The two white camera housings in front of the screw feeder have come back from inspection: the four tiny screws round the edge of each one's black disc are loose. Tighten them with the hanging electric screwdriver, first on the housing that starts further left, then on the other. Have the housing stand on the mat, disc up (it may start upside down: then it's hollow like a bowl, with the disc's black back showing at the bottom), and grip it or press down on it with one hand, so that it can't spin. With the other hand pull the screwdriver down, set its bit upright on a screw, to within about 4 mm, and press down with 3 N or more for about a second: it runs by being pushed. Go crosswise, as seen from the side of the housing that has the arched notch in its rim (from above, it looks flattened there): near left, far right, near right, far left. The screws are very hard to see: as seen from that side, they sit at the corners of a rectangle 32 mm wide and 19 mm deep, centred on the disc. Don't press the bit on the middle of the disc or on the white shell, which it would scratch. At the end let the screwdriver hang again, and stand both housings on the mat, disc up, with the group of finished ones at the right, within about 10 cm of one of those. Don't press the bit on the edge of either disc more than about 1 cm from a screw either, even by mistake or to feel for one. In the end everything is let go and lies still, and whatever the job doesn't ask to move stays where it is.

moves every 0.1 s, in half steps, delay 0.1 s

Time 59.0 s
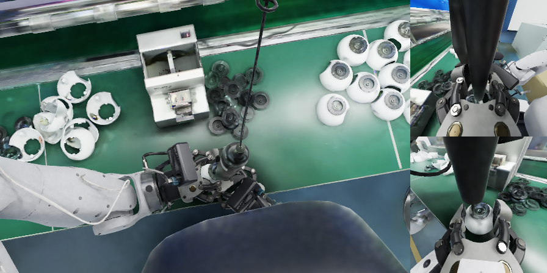C580 R503721276426508566567502575060e595689175 L517690272597499526526494404033e422619257

R500506498 L492512501
R502506498 L494512501
R502506498 L494512501
R500506498 L493512503
R500506498 L493512503
R502506498 L494512501
R502506498 L494512501
R500506498 L493512503
R500506498 L493512503
R502506498 L494512501
R502506498 L494512501
R500506498 L493512503
R500506498 L493512503
R502506498 L494512501
R502506498 L494512501
R500506498 L501496504
R500506498 L509478508
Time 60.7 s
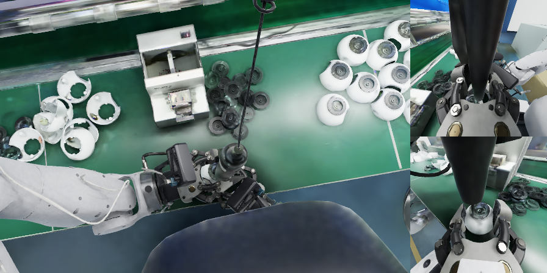C580 R503721276426508566567502575060e595689175 L517690272597499526526494404033e422619256

R502506498 L507456505
R502506498 L503436505
R500506498 L498454532502494498490
R500506498 L496476560505490497490
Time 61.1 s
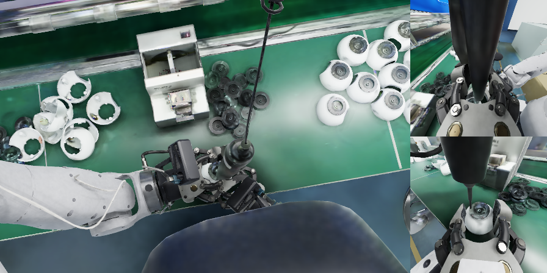C580 R503721276426508566567502575060e595689175 L518682273596501527527493404033e421613255

R518486503498502498490 L494492582505488497490
R535464506498506498490 L493496590505486497490e488520500
R582464520502514500490 L493498590507486497490e490526500
R615472530504520503490 L493496590505484495490
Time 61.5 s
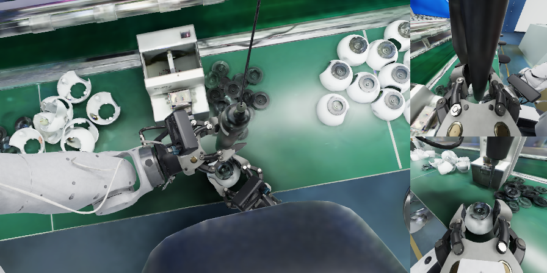C580 R508719277428510568569502572060e597687172 L516681288594498534534496406033e421613255

R635488531502524500490 L493498590505484497490
R633488529502524500490 L495498588505486497490
R633490529502522498490 L496498570505490497490
R633490529502522498490 L495498554503492496490
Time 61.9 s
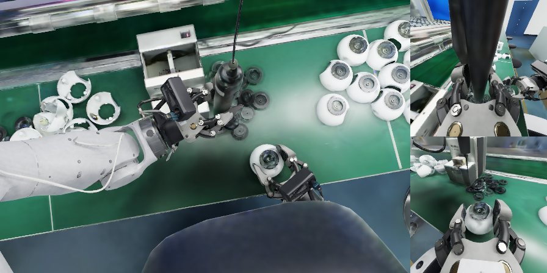C580 R534717283440509579580502560060e603679168 L515681306590495544544498410033e421618256

R633490529504522501490 L497498528500496498538
R631492529502522500490 L500498510500498500538
R630496533502522498490e520484499 L502498502500500500530e515490505
R630496535502522498490 L502496502500500500510e517488507
